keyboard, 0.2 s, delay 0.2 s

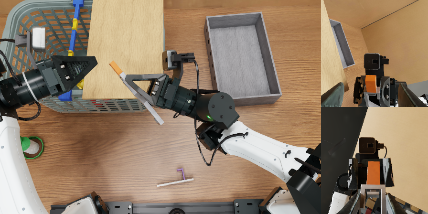R -82 511 245, -89 -40 23, -31 89 34, 24. L -158 473 263, 86 16 48, 36 -87 -35, 53. Camera 895, -3 94 34, 100 4 0

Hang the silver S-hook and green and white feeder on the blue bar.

R> a1 r1 w1 x24
